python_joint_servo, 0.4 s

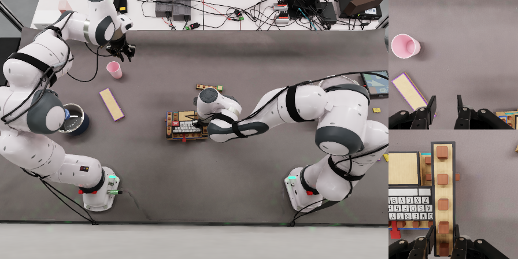R joints 51 18 11 -122 -5 139 65, 258 -17 108, 0 0 -100, 3 -100 0, 31. L joints -6 5 -9 -112 1 117 -16, 558 379 281, 0 0 -100, 0 -100 0, 34. Camera -154 26 1214, 34 1 -94, 1 -100 -1
right.servo_j([0.899, 0.310, 0.196, -2.138, -0.093, 2.434, 1.138])
right.gripper.move(0.031)
left.servo_j([-0.102, 0.083, -0.161, -1.949, 0.026, 2.039, -0.271])
left.gripper.move(0.034)

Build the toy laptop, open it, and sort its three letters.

right.servo_j([0.908, 0.345, 0.185, -2.118, -0.116, 2.444, 1.147])
right.gripper.move(0.000)
